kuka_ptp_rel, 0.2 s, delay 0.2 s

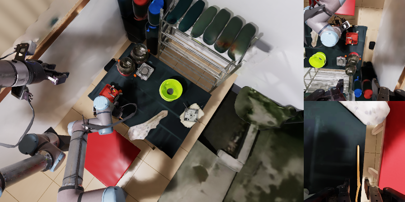R joints -34 -118 -95 -58 90 -48, 460 145 62, 0 0 -100, -97 -26 0, 32. L joints -77 -75 -70 -98 91 -1, 439 270 612, 45 12 -88, -26 97 0, 60. Camera 508 -178 1299, 15 16 -98, 72 -69 0

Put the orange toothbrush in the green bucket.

R: PTP_REL {A1 0.00, A2 -0.09, A3 -0.12, A4 0.25, A5 -0.02, A6 0.07}
L: GRIP(60.3)
